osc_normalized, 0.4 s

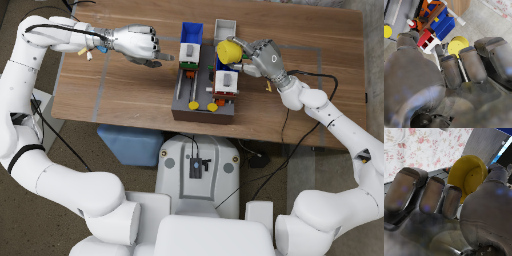R 503 -46 355, 42 86 -28, -47 -6 -88, 68, tips -71 -123 238, -69 -207 238, -29 -143 139, -8 -144 134, 11 -149 126. L 455 158 356, 32 -45 -83, 18 -84 52, 36, tips -66 144 221, -65 190 222, -33 153 124, -12 156 120, 8 161 112. Camera 107 43 1037, 20 2 -98, 8 -100 0

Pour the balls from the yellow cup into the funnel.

[0.052, -0.199, -0.034, -0.367, -0.006, -0.122, 0.50, 0.000, 0.000, 0.000, 0.000, 0.000, 0.000, 0.000, 0.000, 0.000, 0.000, 0.000, 0.000, 0.000, 0.000, 0.000, 0.000, 0.000, 0.000, 0.000, 0.000, 0.000, 0.20, 0.000, 0.000, 0.000, 0.000, 0.000, 0.000, 0.000, 0.000, 0.000, 0.000, 0.000, 0.000, 0.000, 0.000, 0.000]
